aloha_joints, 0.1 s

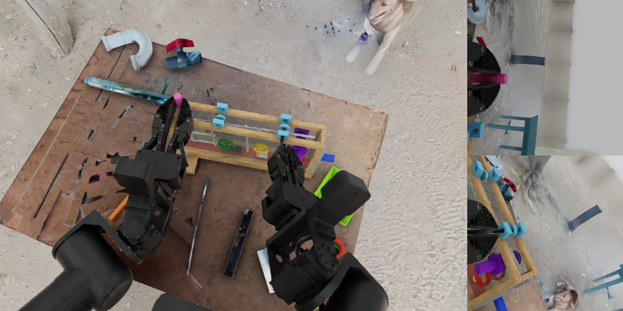R joints -10 -28 49 -124 -65 9 -51, 448 28 195, 83 35 -42, 11 -86 -50, 5. L joints 22 22 -16 -119 14 -6 34, 458 240 210, 98 18 1, 18 -98 7, 13. Camera 151 5 845, 37 15 -92, 37 -93 0
[0.381, 0.385, -0.286, -2.072, 0.239, -0.101, 0.602, 0.12, -0.183, -0.491, 0.856, -2.172, -1.129, 0.162, -0.897, 0.05]

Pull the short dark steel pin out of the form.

[0.381, 0.385, -0.286, -2.072, 0.239, -0.101, 0.602, 0.00, -0.169, -0.501, 0.860, -2.192, -1.123, 0.161, -0.906, 0.00]
